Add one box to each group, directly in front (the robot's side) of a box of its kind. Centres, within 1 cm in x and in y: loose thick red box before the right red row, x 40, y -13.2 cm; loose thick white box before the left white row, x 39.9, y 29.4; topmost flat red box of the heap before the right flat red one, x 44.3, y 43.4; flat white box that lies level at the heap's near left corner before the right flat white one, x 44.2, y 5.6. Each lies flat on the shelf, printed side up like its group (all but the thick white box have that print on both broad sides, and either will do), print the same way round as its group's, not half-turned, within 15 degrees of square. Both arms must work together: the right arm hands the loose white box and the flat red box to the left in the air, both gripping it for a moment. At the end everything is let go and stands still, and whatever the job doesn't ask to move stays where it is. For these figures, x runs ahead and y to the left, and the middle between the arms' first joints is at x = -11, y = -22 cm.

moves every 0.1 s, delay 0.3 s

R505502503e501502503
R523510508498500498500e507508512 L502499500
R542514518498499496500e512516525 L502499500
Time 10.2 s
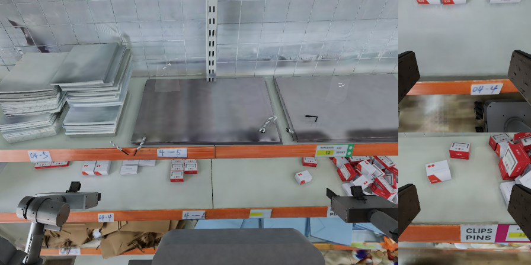C547 R615701366498562579600501501078e616680220 L397703366501583555600500498078e391695252

R556514527498499496500e515521537
R567510534499499498500e517524547
R573500539502498500500e518523555
R572491540505498502500e516520558
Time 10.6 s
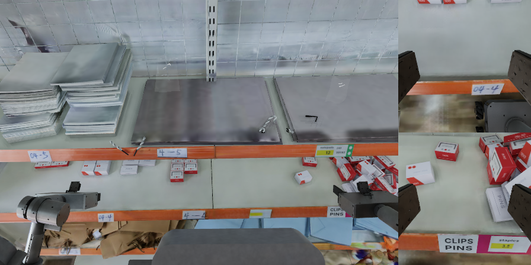C547 R627704372500562578600497503078e618684227 L397703366501583555600500498078e390695252

R563482539507498504500e514516560
R556475535509498506500e512511557
R545473529510498506500e509506550
R532478521509498505500e507503537
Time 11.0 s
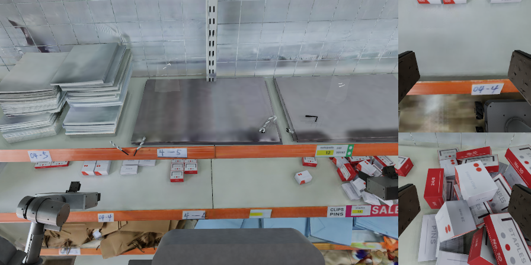C547 R658702391496558581600497507078e625693252 L397703366501583555600500498078e390695252

R521486511506499503500e505500521
R510495503e503500507
R505500499
R503501498
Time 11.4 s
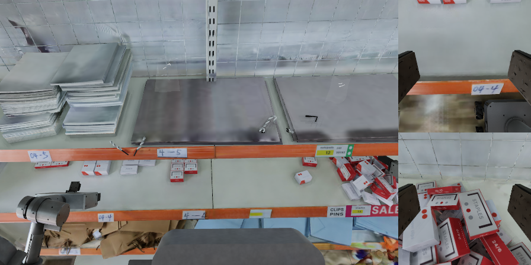C547 R672694400489547588599503511078e627696269 L397703366501583555600500498078e390695252

R503500498
R504500498
R503500499
hold
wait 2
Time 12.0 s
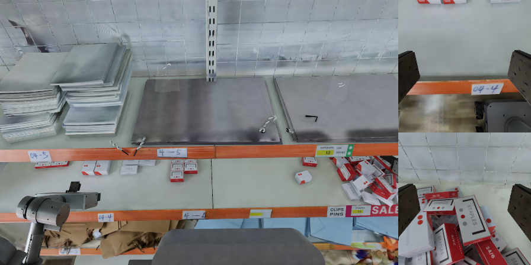C547 R673693400489546588599503511078e628696270 L397703366501583555600500498078e390695252

R500504502497496499475
R500507504494493497475
R501509506491491496492
R501510507490488495500
R501506505494493496500
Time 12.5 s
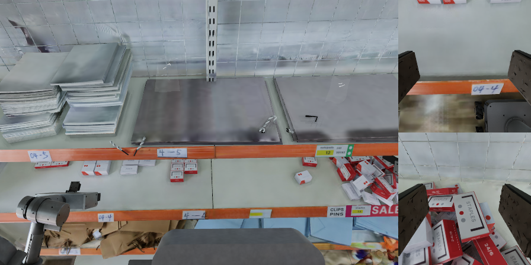C547 R673695401486551585599502515056e633695272 L397703366501583555600500498078e390695252

R502505504495494497500
R501509505492491497500
R500510507494493497500
R499509508498496498500
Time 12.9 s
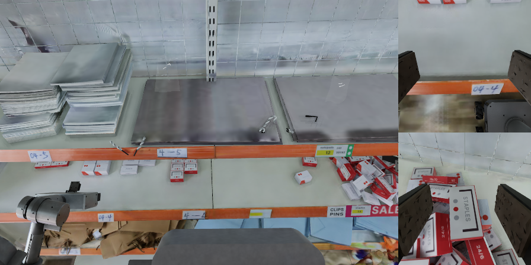C547 R673700403478561576596499529054e643691278 L397703366501583555600500498078e390695252

R498511508
R498511507
R498506504
R498506504
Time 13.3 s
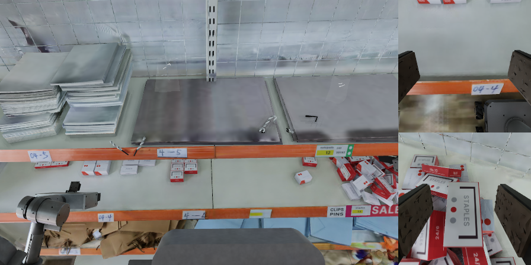C547 R673704406475566570593498535054e647689282 L397703366501583555600500498078e390695252

R498509506
R498506504
R499502501
R500500501500500500472
